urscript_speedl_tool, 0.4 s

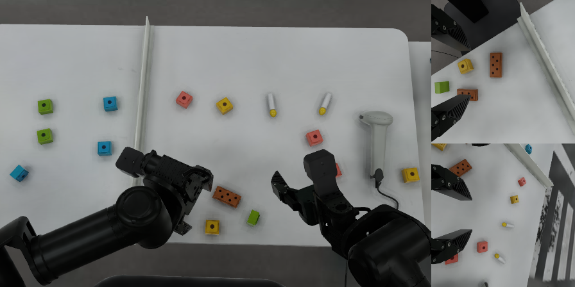R 170 1043 274, -22 74 63, 94 0 33, 61. L -41 1091 201, 15 99 -7, 45 -1 89, 88. Camera 1155, 0 95 31, 100 0 0

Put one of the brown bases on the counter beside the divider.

speedl(in_tool([0.000, 0.000, 0.000, 0.00, 0.00, 0.00]), a=5) # right
rq_move(99) # right
speedl(in_tool([0.053, -0.023, -0.008, 0.02, 0.20, 0.03]), a=5) # left
rq_move(26) # left
